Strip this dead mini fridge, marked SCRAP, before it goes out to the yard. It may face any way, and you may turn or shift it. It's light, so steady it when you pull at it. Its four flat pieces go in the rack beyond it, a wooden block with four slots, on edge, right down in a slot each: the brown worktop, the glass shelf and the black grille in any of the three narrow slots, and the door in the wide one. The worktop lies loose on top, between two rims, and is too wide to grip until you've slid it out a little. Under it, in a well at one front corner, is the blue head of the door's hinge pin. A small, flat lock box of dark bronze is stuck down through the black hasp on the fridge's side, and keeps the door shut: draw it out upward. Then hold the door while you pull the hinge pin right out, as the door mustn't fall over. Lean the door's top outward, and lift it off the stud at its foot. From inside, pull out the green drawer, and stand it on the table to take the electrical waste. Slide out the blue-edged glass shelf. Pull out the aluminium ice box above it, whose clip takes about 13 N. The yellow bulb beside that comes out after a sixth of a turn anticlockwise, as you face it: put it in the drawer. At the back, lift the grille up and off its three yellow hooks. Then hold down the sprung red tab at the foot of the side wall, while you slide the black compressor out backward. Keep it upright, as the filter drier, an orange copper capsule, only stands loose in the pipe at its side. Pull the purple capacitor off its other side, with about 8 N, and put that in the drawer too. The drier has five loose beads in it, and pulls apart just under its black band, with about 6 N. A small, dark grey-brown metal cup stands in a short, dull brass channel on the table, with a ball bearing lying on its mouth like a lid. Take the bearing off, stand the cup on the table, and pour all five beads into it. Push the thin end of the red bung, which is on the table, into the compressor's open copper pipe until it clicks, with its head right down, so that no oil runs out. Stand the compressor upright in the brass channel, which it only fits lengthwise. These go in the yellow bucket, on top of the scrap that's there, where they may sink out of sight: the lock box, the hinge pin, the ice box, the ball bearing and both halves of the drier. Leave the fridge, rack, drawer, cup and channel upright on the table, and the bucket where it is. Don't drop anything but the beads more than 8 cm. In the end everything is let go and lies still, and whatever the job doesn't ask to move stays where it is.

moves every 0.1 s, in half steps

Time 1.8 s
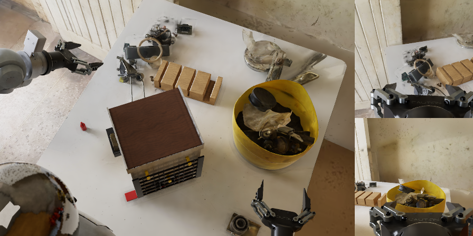C562 R571731326521524595598500478102e511741181 L442738430555559558573499431101e326688334

R478488517504494495460 L505494485499510498460
R457474534506488490460 L511490471498520497460
R441470543506484487460e538480494 L511484471498522497460
R461478529505490493460e534474487 L504488484501512497460
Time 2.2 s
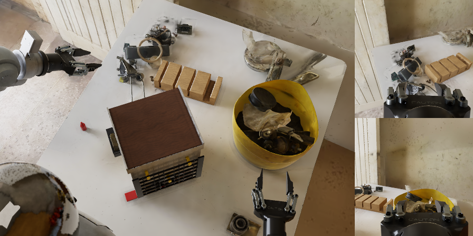C562 R564726332516518597599494485053e515740181 L444736424563559550563498423054e325693331

R458488527497490495460 L504488484501512497460
R449480536495488491469 L512490468499522498469e496502489
R440468544499486489485 L510486469501522497484e495496491
R460478527499490494495e553470500 L504490484501512497495
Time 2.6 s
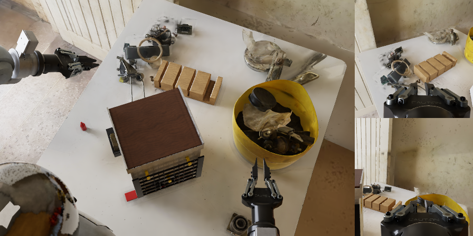C562 R555722338510520598599489492017e525737183 L446734418570558541552497415017e324695329

R460480527494490494500e573454502 L506490483501514497500
R453482534487488494500 L509490472502520499500
R438472540486486492500 L508488470502522499500
R460478527492492493500e576448521 L505492481502514499500
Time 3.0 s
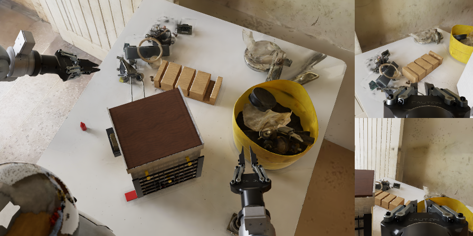C562 R546717345504527596599485500016e542728188 L448732413576557531540498408017e324695328

R459478528488490495500e591422526 L505492481503514501500
R450486533479488496500 L511488466504522500500e498484501
R446474538480486493500 L512486468504524500500e499480503
R444478539476486495500e613282569 L512484465505526501500
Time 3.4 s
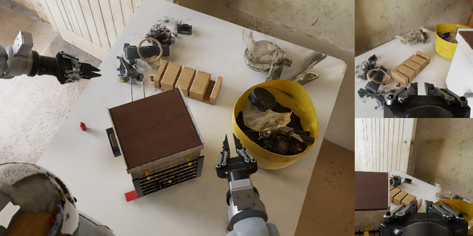C562 R535714352496540592598485511016e562705198 L451730405580557520525500403017e324693329

R448480539472488495500e576138576 L514482460508528502500
R474492527476494495500 L509486472506520503500
R474494527472494495500e482268582 L510484469506522503500
R458488535467488498500 L516480456509532504500
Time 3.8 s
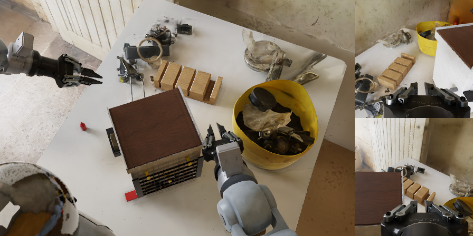C562 R525712357489558581597489521016e568652214 L453727397581558507506505400017e325690331

R455484542467486498500 L516478452513534506500
R458488540467490503500 L514480453514534508500
R459488537468490504500e438390602 L518480451512534509500
R460488539468488504500e429400601 L517480453513532511500
